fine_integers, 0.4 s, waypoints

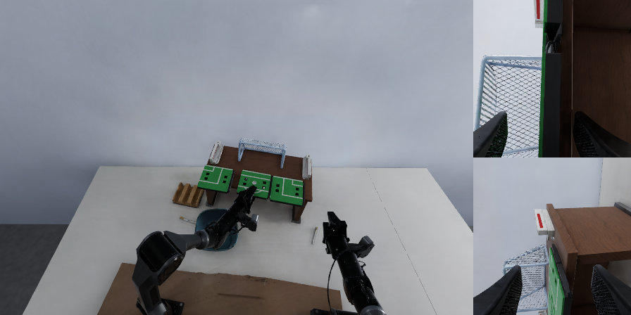R 288 -275 251, 98 4 -18, -18 -1 -98, 53. L 396 -7 227, 82 -57 2, 1 -1 -100, 54. Camera -93 33 987, 66 4 -75, 7 -100 1
28763,-27548,25112,-13657,13069,-10848,5328,39605,-671,22685,-8519,16223,-16457,5379

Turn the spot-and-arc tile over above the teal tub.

29128,-27030,26469,-13400,12645,-10875,5408,39786,-1000,22166,-8419,16520,-16472,0
